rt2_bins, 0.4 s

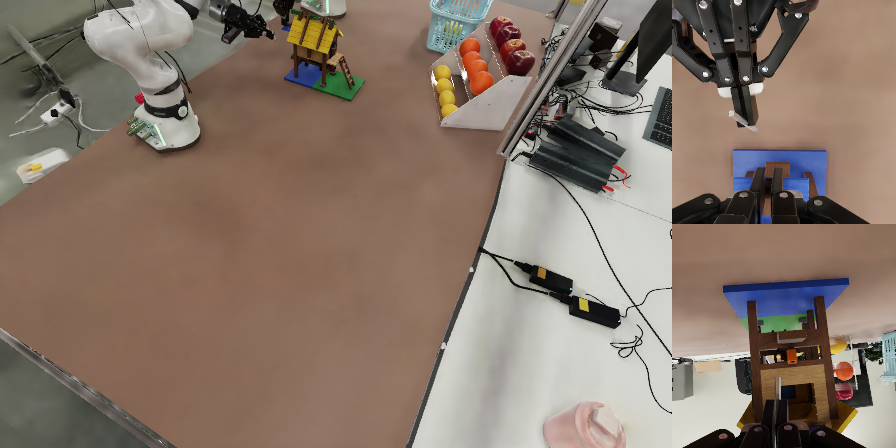R 29 -24 138, 95 17 -26, -16 99 7, 4. L 78 6 192, -5 -1 -100, -7 100 -1, 10. Camera 861 -1141 862, -23 53 -82, 88 47 6

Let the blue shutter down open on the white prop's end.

0 123 149 125 126 118 126 255 128 128 128 128 128 128 255
